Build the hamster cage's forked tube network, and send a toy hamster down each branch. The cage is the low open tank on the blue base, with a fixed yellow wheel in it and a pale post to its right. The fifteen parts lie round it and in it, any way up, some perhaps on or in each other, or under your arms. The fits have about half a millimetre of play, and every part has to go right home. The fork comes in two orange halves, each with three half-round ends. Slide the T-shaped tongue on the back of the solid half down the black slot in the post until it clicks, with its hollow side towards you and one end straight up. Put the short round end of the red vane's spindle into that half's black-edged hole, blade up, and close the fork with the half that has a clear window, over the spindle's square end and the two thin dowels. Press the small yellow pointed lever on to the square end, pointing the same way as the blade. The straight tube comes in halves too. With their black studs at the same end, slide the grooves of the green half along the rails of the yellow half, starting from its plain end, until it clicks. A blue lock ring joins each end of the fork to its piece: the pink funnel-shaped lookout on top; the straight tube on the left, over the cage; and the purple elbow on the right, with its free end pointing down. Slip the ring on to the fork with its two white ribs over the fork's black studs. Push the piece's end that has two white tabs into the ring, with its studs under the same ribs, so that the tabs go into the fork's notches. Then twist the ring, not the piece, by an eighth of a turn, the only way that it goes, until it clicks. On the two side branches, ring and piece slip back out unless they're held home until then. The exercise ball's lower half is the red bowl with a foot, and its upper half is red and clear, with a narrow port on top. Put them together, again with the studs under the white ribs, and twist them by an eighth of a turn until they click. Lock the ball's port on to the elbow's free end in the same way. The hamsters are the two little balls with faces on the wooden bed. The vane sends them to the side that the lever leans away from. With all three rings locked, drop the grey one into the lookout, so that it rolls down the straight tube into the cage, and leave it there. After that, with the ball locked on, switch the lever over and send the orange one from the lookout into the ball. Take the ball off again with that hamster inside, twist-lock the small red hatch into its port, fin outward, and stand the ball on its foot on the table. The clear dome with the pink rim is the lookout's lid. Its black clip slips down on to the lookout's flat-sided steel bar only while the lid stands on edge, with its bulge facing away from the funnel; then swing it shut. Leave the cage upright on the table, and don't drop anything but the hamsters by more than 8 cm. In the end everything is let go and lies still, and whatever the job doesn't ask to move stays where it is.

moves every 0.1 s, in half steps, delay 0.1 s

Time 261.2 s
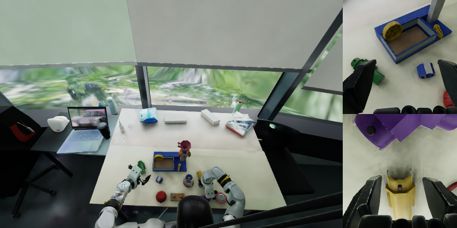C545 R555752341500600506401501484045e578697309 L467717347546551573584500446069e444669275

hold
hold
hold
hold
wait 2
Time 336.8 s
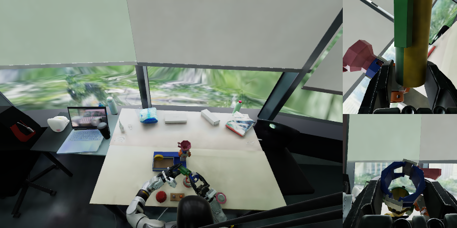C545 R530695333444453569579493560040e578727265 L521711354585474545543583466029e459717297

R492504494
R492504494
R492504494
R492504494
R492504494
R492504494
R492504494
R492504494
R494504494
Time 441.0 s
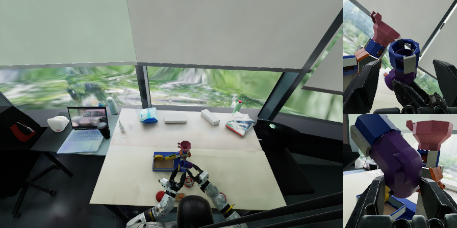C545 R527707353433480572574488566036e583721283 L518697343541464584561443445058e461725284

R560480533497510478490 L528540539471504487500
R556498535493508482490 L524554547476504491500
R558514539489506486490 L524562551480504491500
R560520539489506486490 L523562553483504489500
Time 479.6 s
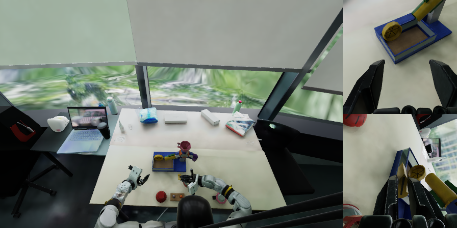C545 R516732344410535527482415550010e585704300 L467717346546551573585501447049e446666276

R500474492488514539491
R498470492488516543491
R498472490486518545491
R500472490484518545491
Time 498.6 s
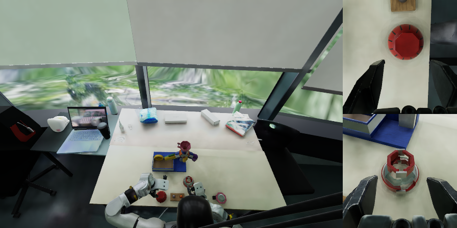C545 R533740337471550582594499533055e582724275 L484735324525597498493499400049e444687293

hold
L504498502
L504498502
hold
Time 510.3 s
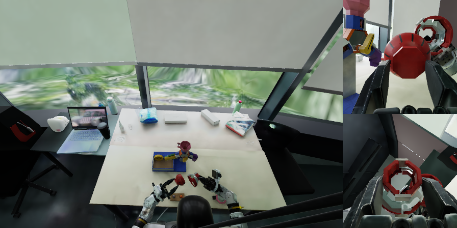C545 R537706335416451524474574561040e583722282 L511717333580466550551492414036e459726268

R502494500
R502494500
R502494502
R502494502
R502494500 L517486483
R502494500 L534472466
R502494502 L548464454498498500490
R502494502 L552462451
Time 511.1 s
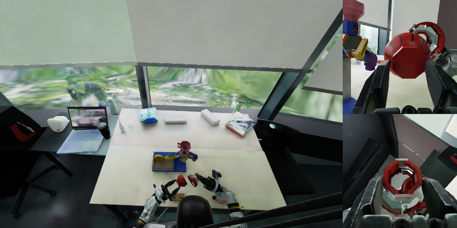C545 R537706335417450524474574562040e583722282 L514713329579465551551492415036e459726266

R502496502 L535474468
R502494502 L517488485
R502494502 L506502498
R502494500 L504504500
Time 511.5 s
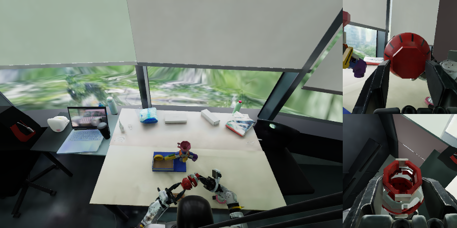C545 R537706335417450524474574562040e583722283 L519709325579465551552492415036e459725263

R502494500 L504504500
R502494500 L502504500
R502496502 L502504500
R502496502 L502504498
R502496502 L502504500
R502496502 L502504500
R502496502
R502496502
R502496502
R502496502
hold
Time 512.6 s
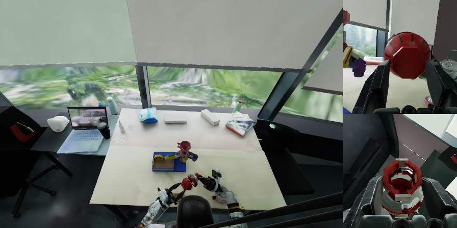C545 R537706335417450524473574562040e583722283 L520709325579466551552492415036e459725263

hold
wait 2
L500500500512496507490
L500500500525494517490
L500498500535494522490
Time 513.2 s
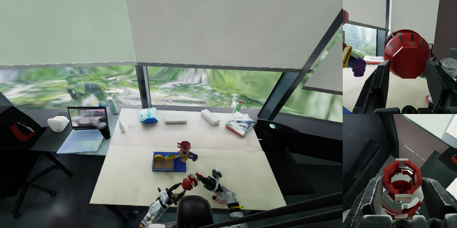C545 R537706335417450524473574562040e583722283 L520709324579466551552496415036e459726263

L498496502539494522490
L498498502539494522490
L498498500537492522490
L500498500537492524490
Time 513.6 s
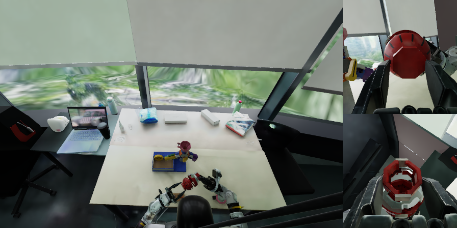C545 R537706335417450524473574562040e583722283 L520709325582467546554521419036e460726265

L500496500537494524490
L498496502539494522490
L498496502539494522490
L498498502537492522490
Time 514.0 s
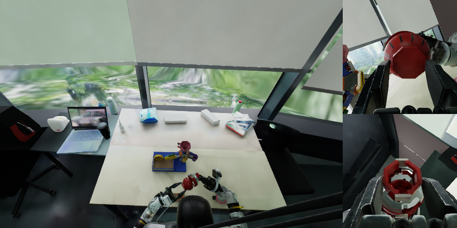C545 R537706335417450524473574562040e583722283 L521709324585469542552546428036e460726267

L498498502537492522490
L498498502525494515490
L498496504512498507490
L496496504
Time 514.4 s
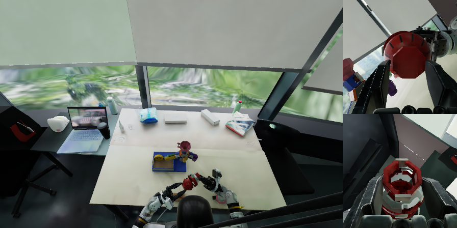C545 R537706335417450524473574562040e583722283 L521709324588472539547564439036e460727268

L496496504
L496496502
L496496502
L496496502
L496496502
L496496502
L498496502
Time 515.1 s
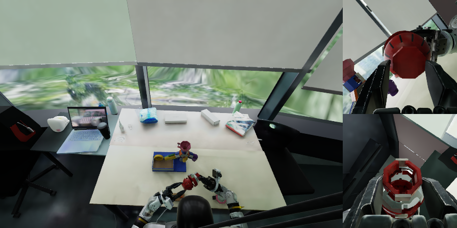C545 R537706335417450524473574562040e583722283 L521709325588473539547565440036e460727269

hold
hold
hold
L502498502
L504498504498498500490
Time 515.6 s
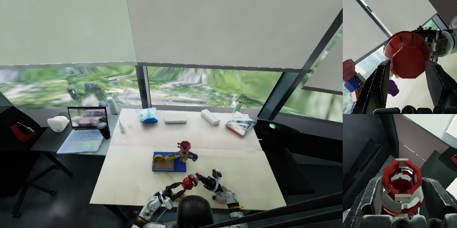C545 R537706335417450524473574562040e583722283 L521709325588472539547565440036e460727269

L506500506
L508498504
L512498505
L514498505500498502490
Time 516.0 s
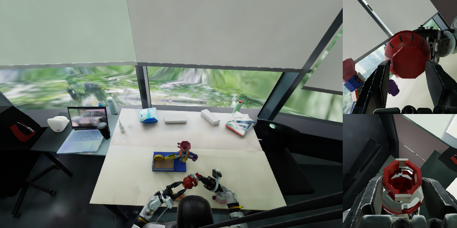C545 R537706335417450524473574562040e583722283 L521708326588472540547565440036e460727269

L516500507
L516500507
L512500505
L506502504
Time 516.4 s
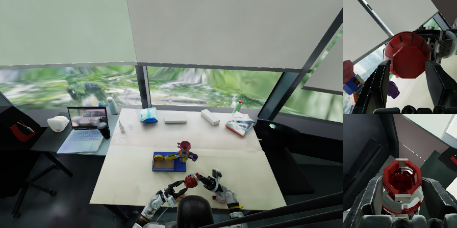C545 R537706335417450524473574562040e583722283 L523708327588473540547565440036e461728271

hold
hold
hold
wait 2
L504500502
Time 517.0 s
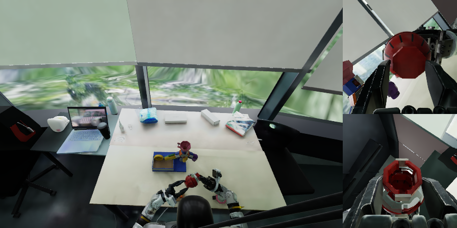C545 R537706335417450524473574562040e583722283 L524708327588473540547565441036e462728271

L506498506
L508498506
L508498506
L506500504
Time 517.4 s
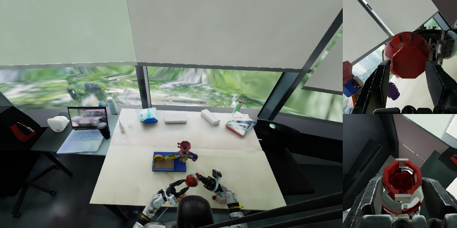C545 R537706335417450524473574562040e583722283 L525708328588473540547565441036e462728272

hold
R498502498
R498502498
R498502498
R498502498
R498502498
R498502498
R498502498
R498502498
R496502498 L500500500512500507490
R496502498 L500500500525498517490
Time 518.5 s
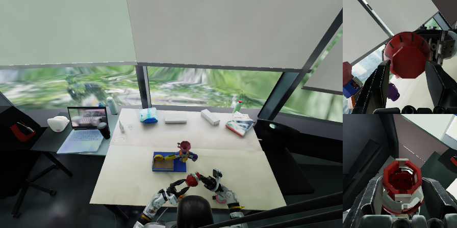C545 R538705336417449525474573563040e583721283 L526707328587473540547565441036e462728273

R496502496 L500500498535496524490
R496502496 L500502498537494526490
R496502496 L500502498537494526490
R496504498 L500504500535498524490
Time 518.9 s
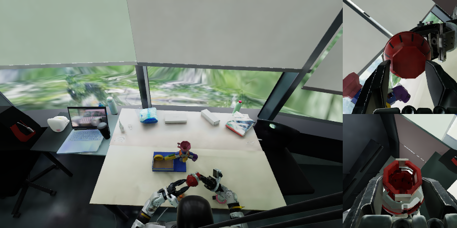C545 R538705335418449524473573563040e583721283 L526707328590476537540580456036e462728275

R496504498 L500502498533500524490
R496504498 L500504498535500524490
R496506498 L498504496537498524490
R496506498 L498504496539496524490
